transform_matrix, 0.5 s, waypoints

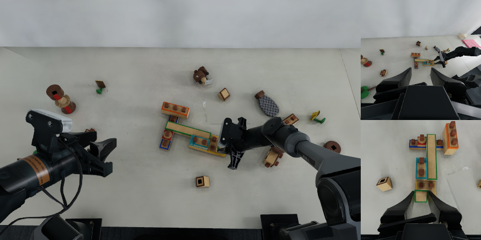R 269 -130 65, 13 48 -87, 96 -27 0, 30. L 175 164 366, 61 -45 -65, -39 -89 25, 44. Camera 2 2 849, 42 1 -91, 1 -100 0
right matrix: 0.235 0.963 0.132 0.269 0.833 -0.269 0.484 -0.130 0.502 -0.004 -0.865 0.065; gripper: 0.030
left matrix: 0.687 -0.388 0.614 0.175 -0.095 -0.886 -0.454 0.164 0.720 0.253 -0.646 0.366; gripper: 0.044

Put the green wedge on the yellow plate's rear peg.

right matrix: 0.234 0.964 0.128 0.267 0.841 -0.266 0.470 -0.132 0.487 -0.003 -0.873 0.062; gripper: 0.000
left gripper: 0.045
